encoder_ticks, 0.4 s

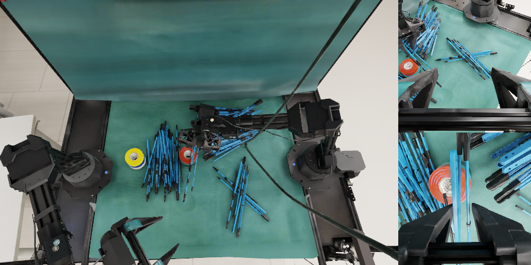R joints -6 21 -6 -1 66 96, 54 15 133, 4 15 -99, -20 -97 -15, 18. L joints -60 12 -16 64 94 -88, -258 96 365, 49 -76 -43, -84 -55 1, 70. Camera -287 19 980, 43 -2 -90, -4 -100 0
1976,2291,1974,2034,2795,3139,18,1363,2182,1865,2781,3116,1047,70

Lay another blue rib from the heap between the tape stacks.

1941,2399,1805,2046,2823,3051,0,1363,2182,1865,2781,3116,1047,70
